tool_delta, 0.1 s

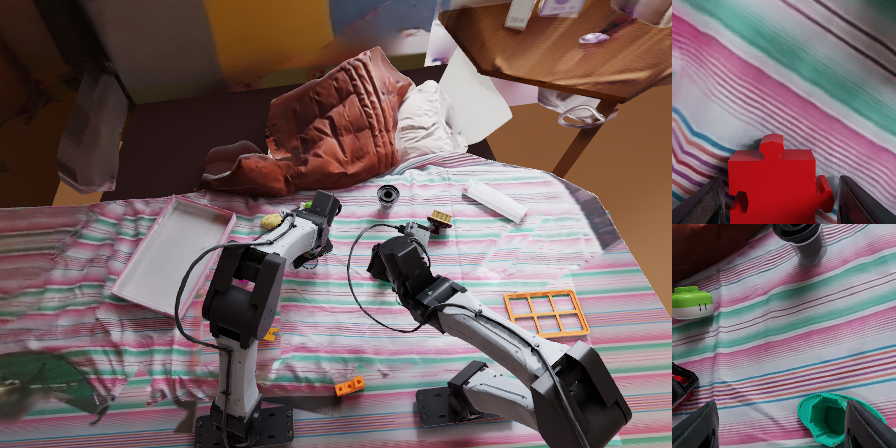R 97 815 416, -17 64 75, 91 39 -12, 62. L -99 926 479, -17 94 29, 87 1 49, 55. Camera 943, -2 85 52, 100 2 0

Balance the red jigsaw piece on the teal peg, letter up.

R496493488527491496519 L500500500500500500482
